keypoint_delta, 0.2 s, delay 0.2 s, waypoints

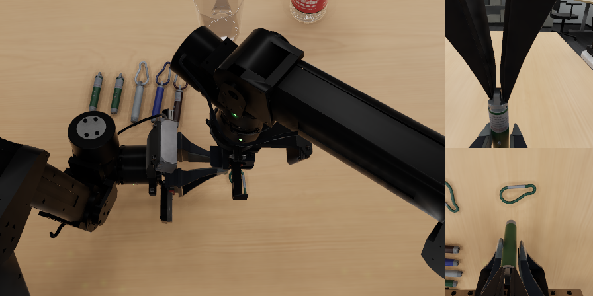R -32 745 266, -19 98 -1, 2 -1 -100, 3. L -43 789 266, 100 9 2, 2 0 -100, 12. Camera 864, -5 94 35, 100 5 0

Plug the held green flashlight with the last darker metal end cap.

R493500498513502497513502506 L500500500500500511500500487
